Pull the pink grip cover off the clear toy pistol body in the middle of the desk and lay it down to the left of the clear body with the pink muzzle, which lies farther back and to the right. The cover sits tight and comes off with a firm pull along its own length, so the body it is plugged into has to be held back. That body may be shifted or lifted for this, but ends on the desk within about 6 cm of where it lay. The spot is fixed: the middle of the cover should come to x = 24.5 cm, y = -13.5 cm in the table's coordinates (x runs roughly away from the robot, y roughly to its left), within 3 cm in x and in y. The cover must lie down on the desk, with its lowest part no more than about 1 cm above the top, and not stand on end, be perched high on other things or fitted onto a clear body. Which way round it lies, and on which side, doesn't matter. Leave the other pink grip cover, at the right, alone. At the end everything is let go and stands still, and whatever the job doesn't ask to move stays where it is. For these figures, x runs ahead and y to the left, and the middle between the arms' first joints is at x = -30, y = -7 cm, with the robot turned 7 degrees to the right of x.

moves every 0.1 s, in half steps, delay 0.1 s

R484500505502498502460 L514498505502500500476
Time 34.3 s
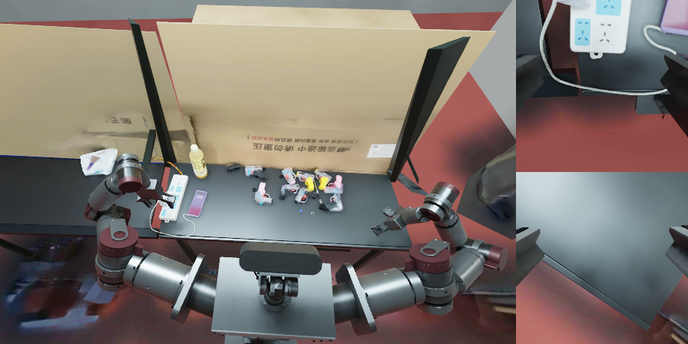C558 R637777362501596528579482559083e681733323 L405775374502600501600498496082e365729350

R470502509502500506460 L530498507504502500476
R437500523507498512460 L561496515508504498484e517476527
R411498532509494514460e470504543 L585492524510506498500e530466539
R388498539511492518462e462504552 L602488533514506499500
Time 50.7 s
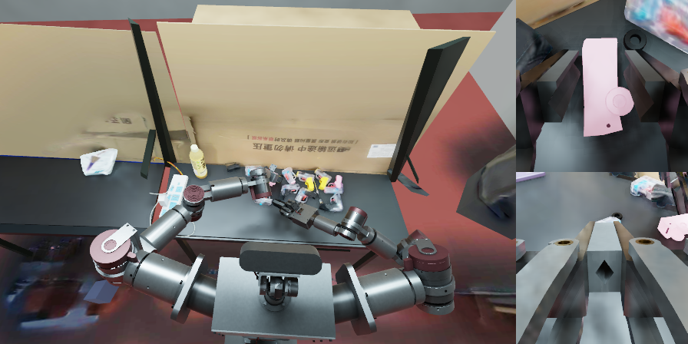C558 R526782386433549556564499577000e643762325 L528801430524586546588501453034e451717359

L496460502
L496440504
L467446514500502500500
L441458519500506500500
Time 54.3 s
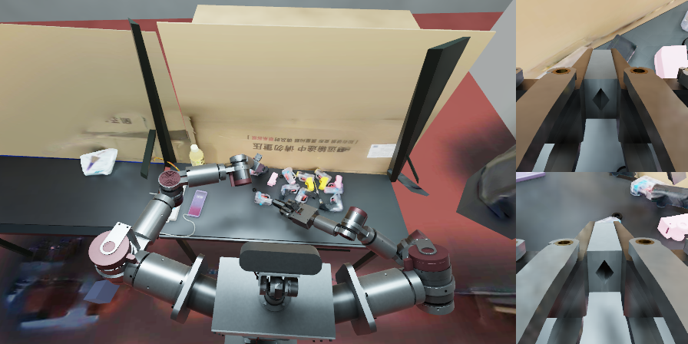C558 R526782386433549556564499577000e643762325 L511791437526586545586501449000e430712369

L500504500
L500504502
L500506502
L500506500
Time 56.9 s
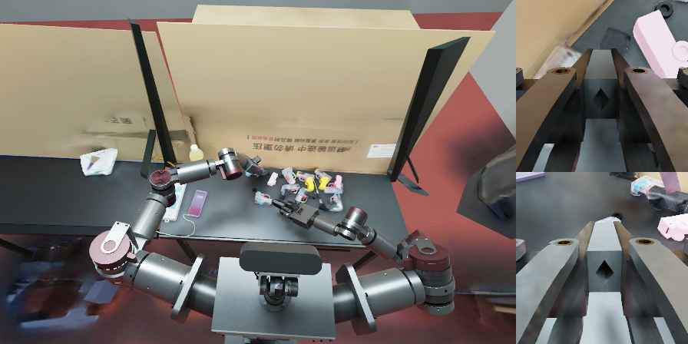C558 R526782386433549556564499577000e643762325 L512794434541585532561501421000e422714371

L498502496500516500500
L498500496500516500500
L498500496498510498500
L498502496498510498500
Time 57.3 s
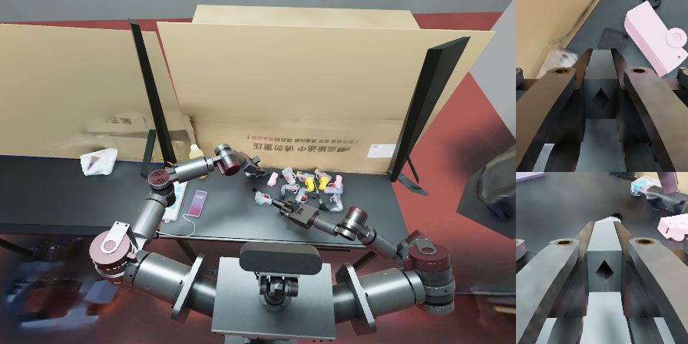C558 R526782386433549556564499577000e643762325 L512794433544585527551501414000e421714371

L498502496500514500500
L498502496500516500500
L498500496500516500500
L498500496498510500500
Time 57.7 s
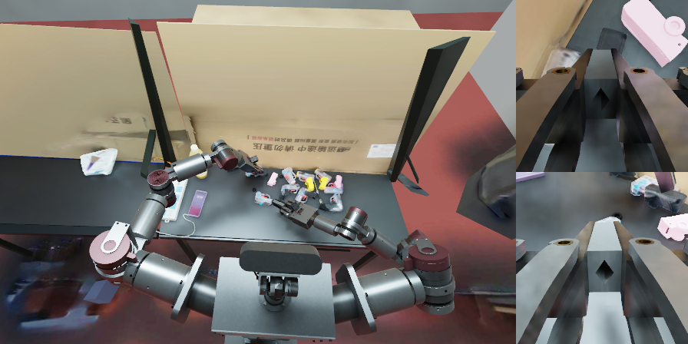C558 R526782386433549556564499577000e643762325 L510794433547585523541501409000e421714371

L500502496498510500500
L500500494500516500500
L500500494500514500500
L500502496498506500500
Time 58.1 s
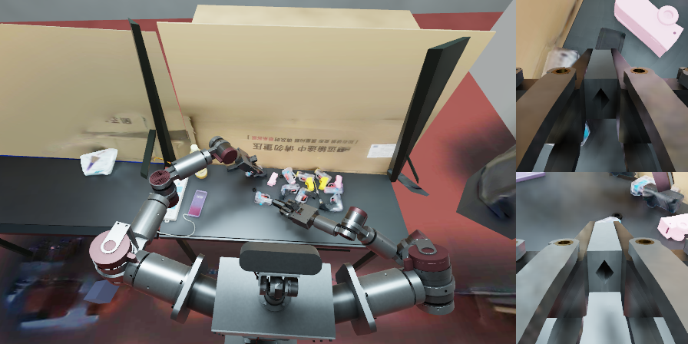C558 R526782386433549556564499577000e643762325 L510794433549585518532501405000e422714371

hold
hold
hold
L500500500
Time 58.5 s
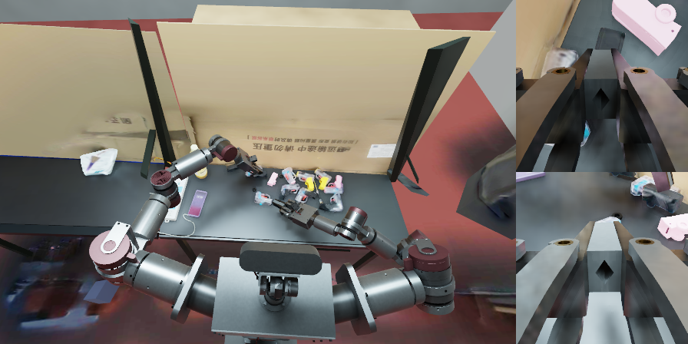C558 R526782386433549556564499577000e643762325 L510794432549585516530501405000e424714371

hold
hold
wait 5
L500488500500500500540
L500476500500500500540
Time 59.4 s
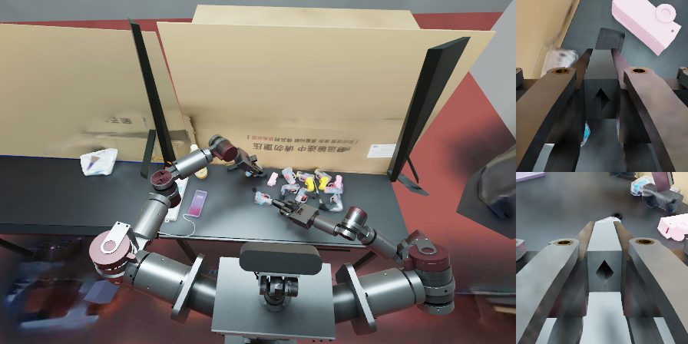C558 R526782386433549556564499577000e643762325 L510794432549586516530500405004e423713371

L504458496500494500536
L509446488502488500517
L511450477504476500505
L515456469502464500500
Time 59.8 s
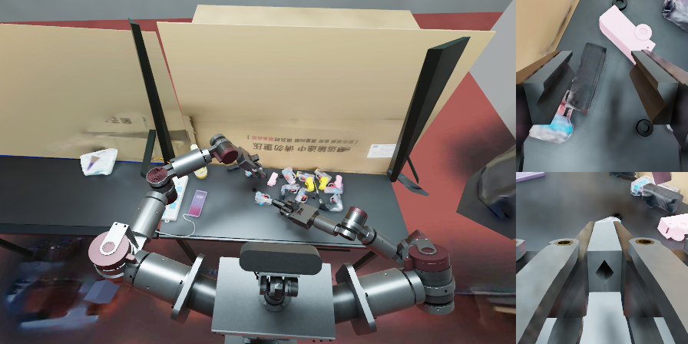C558 R526782386433549556564499577000e643762325 L512786428548586518539498408043e421710372

L515462469504468502500
L515466471504470502500
L511476479504480502500
L509482488502490500500
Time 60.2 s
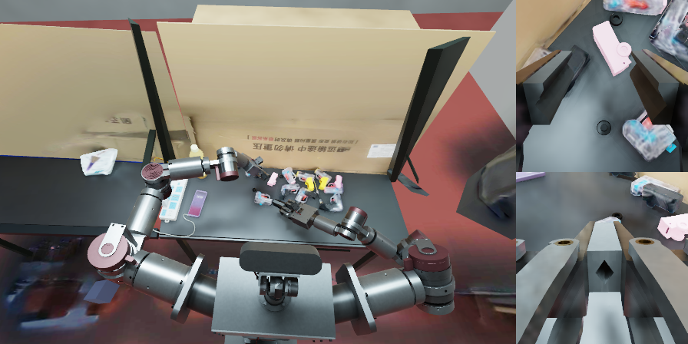C558 R526782386433549556564499577000e643762325 L514779422541586531561499421043e418706373

L504490496
hold
hold
hold
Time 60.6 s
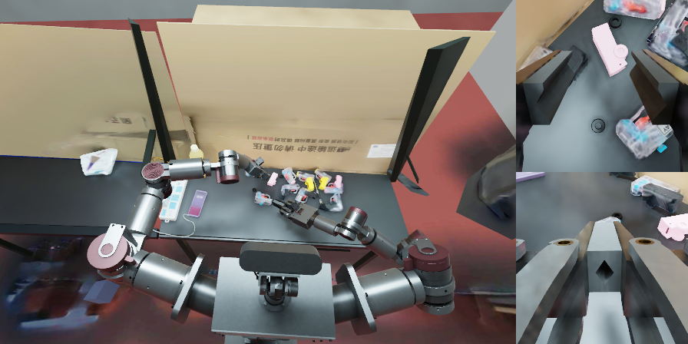C558 R526782386433549556564499577000e643762325 L515778421540586533564500423043e419705373

hold
hold
hold
hold
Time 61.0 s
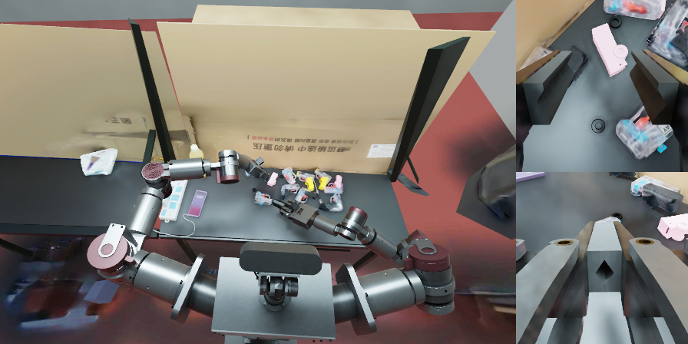C558 R526782386433549556564499577000e643762325 L515777421540586533564500423043e419705373

hold
hold
hold
hold
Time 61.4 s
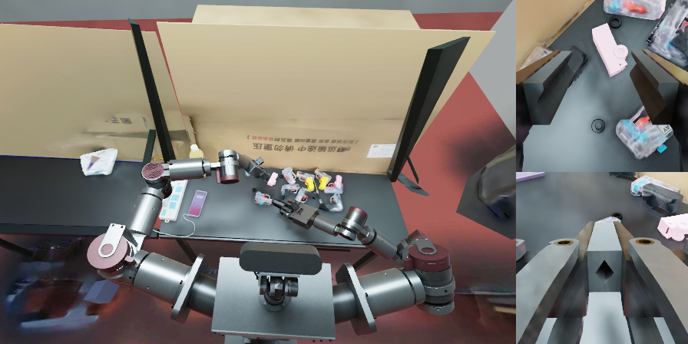C558 R526782386433549556564499577000e643762325 L515777421540586533564500423043e419705373

hold
hold
hold
hold
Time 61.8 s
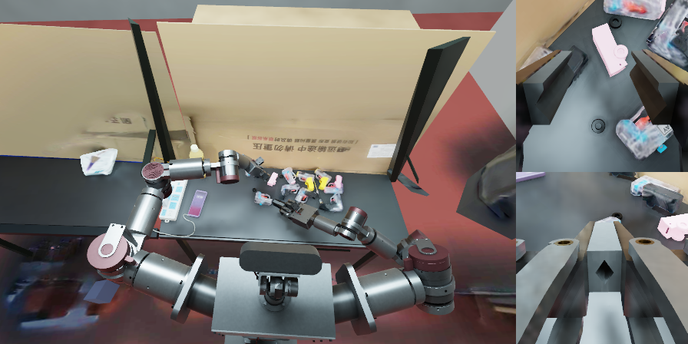C558 R526782386433549556564499577000e643762325 L515777421540586533564500423043e419705373

done
